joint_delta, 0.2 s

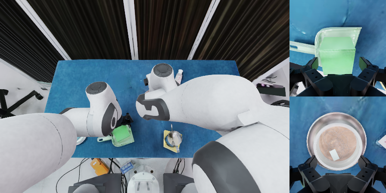R joints 21 18 -1 -138 1 155 -45, 468 -82 42, 0 0 -100, 33 -94 0, 85. L joints 14 -1 -36 -157 -22 143 -73, 310 100 72, -25 -13 -96, 43 -90 1, 85. Camera 166 -11 845, 39 -1 -92, 0 -100 1

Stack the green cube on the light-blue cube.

R500530500545499486504500 L498553501492542554474500
